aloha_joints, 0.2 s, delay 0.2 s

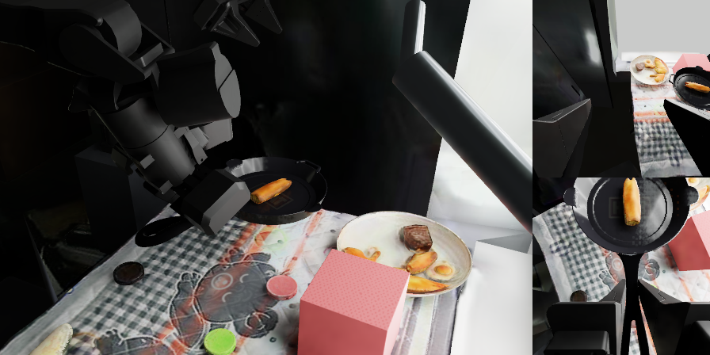R joints 15 115 107 -67 -20 -50, 412 -81 160, 14 40 -91, 92 -38 -2, 12. L joints 1 68 73 -45 1 0, 345 252 289, 76 -1 -65, 0 -100 1, 86. Camera 684 -488 495, -36 78 -51, 91 41 0
[0.012, 1.192, 1.273, -0.783, 0.013, 0.000, 1.00, 0.261, 2.015, 1.872, -1.172, -0.354, -0.871, 0.13]

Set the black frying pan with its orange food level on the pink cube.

[0.012, 1.192, 1.273, -0.784, 0.013, 0.000, 1.00, 0.258, 2.057, 1.953, -1.160, -0.310, -0.713, 0.00]
